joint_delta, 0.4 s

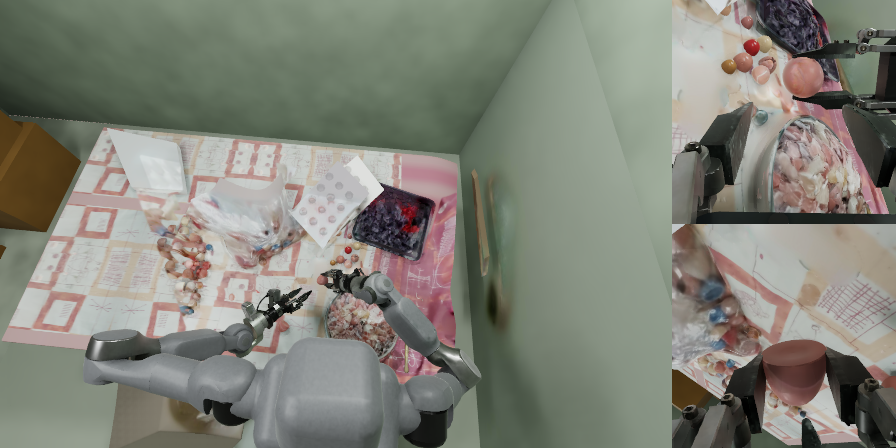R joints -44 58 -11 111 147 9 60, 390 63 161, 23 65 -72, -76 -35 -55, 40. L joints 19 -12 78 -123 -95 -32 4, 330 128 189, 69 -62 -37, -25 -68 69, 60. Camera 64 6 1435, 41 2 -91, 10 -100 2

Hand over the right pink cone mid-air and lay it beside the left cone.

R491508504502502502492460 L502488496507480490514501
